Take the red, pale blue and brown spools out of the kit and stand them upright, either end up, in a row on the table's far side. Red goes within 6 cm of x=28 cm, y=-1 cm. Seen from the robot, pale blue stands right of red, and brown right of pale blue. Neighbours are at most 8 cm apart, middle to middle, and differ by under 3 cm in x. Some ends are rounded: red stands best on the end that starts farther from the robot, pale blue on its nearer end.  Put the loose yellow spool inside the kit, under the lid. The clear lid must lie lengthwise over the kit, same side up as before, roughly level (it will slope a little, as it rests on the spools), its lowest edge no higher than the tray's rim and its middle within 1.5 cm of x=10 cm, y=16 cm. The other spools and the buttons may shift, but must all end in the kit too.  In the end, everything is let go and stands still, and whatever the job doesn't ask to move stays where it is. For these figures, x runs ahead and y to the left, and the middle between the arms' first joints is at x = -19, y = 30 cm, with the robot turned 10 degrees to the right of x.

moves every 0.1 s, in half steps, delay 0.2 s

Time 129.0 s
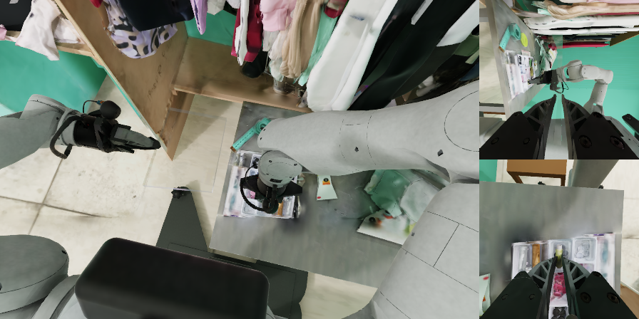C570 R522689282496597476401500515012e569563276 L460641306598507481507400499015e373591259

R499502498500500500506
R505502497
R505502497
R505502497
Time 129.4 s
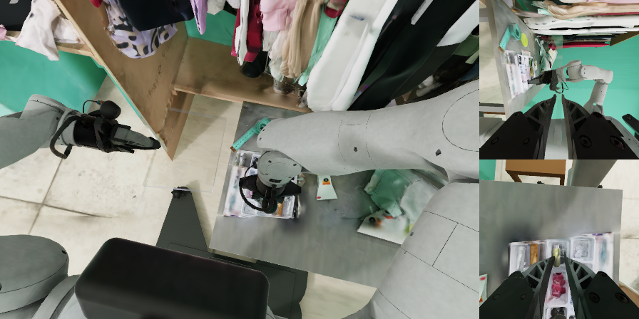C570 R521689282496597476401499515021e569563276 L460641306598507481507400499015e373591259

R505500497
R505498497
R505482497e491474497
R505464497e492460491
R503458498484498501495
R498462497467496505495
R496468508464496507500
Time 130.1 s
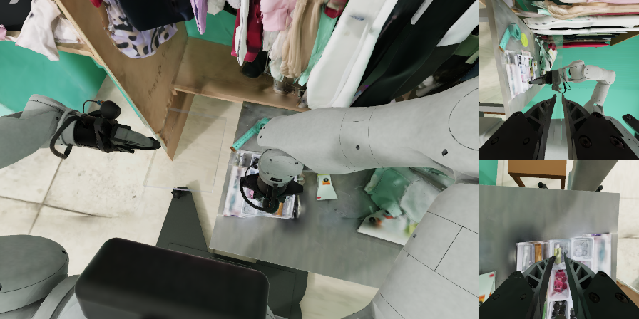C570 R522685281497596474401500515020e567560276 L460641306598507481507400499015e373591259

R496470505461496506500
R496484505479498504500
R496498508
R496500498
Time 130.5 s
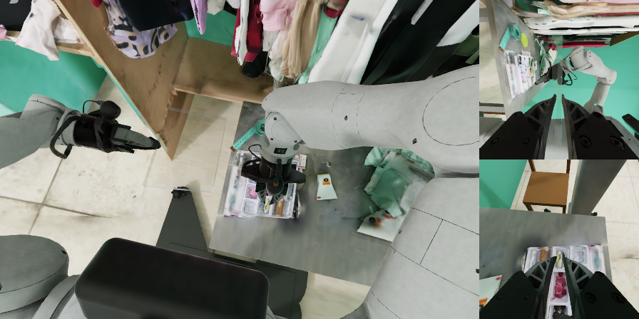C570 R522678281495587450401501512017e564561278 L460641306598507481507400499015e373591259

R496500498
R496500498
R496498498
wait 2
R518510505e507510500
R562534514496500501500e523530499
R579542515494502499500e526536500
R547524505e514520500
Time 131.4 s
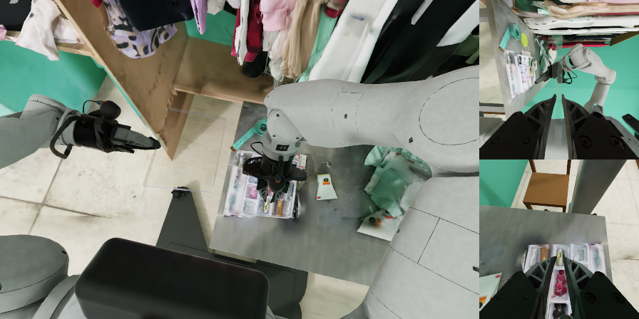C570 R525679282494586449401499511017e564563278 L460641306598507481507400499015e373591259

R510506501
hold
hold
hold
